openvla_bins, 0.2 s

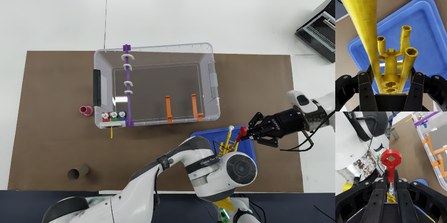R 265 86 548, -84 39 37, -7 -76 65, 12. L 259 237 698, 24 29 93, -90 -30 32, 57. Camera 891, 1 -13 -99

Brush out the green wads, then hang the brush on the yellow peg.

128 128 128 128 128 128 0 128 128 127 128 128 128 46
